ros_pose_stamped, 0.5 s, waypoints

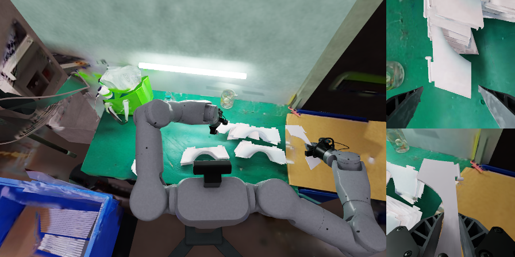R 316 -526 136, 70 17 -70, 23 -97 -1, 18. L 464 -85 86, 24 -33 -91, -91 24 -33, 78. Camera -133 48 1198, 46 1 -89, -2 -100 -2
right_pose: {position: {x: 0.3156, y: -0.5258, z: 0.1358}, orientation: {x: -0.915, y: -0.104, z: -0.387, w: 0.051}}
right_gripper: {position: 0.0176}
left_pose: {position: {x: 0.4643, y: -0.0847, z: 0.0863}, orientation: {x: 0.578, y: -0.789, z: 0.209, w: 0.003}}
left_gripper: {position: 0.0783}

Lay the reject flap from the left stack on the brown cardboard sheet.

right_pose: {position: {x: 0.2945, y: -0.6563, z: 0.0869}, orientation: {x: -0.922, y: 0.043, z: -0.385, w: -0.006}}
right_gripper: {position: 0.0004}
left_pose: {position: {x: 0.4675, y: -0.0840, z: 0.0884}, orientation: {x: 0.576, y: -0.790, z: 0.209, w: -0.003}}
left_gripper: {position: 0.0784}
